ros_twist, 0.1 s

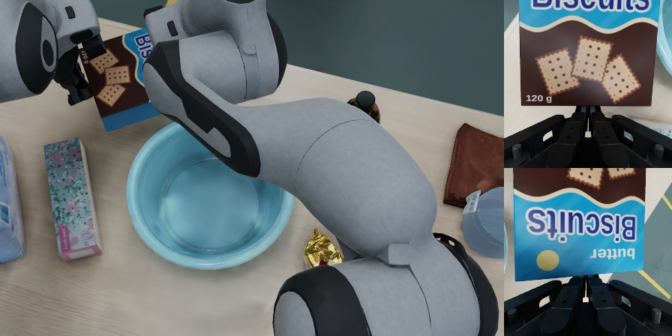R 666 271 126, 17 36 -92, 69 62 37, 1. L 548 404 123, 13 -11 -99, -74 -68 -2, 1. Camera 122 -48 1037, 39 14 -91, 35 -94 0

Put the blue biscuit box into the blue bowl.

right_twist: {linear: {x: -0.016, y: -0.036, z: 0.067}, angular: {x: -0.03, y: 0.04, z: -0.15}}
right_gripper: {position: 0.000}
left_twist: {linear: {x: -0.022, y: -0.012, z: 0.068}, angular: {x: 0.00, y: 0.07, z: -0.14}}
left_gripper: {position: 0.000}
